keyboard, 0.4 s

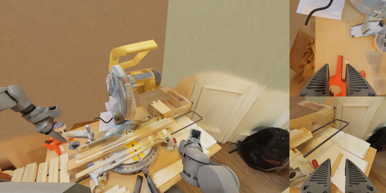R 249 584 403, 30 67 68, 91 0 -41, 47. L -486 589 456, 25 96 12, 42 0 -91, 53. Base. Camera 636, 0 55 83, 100 0 0

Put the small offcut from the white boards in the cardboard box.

R> a3 f2 w1 x1 L> a2 f1 w2 x1
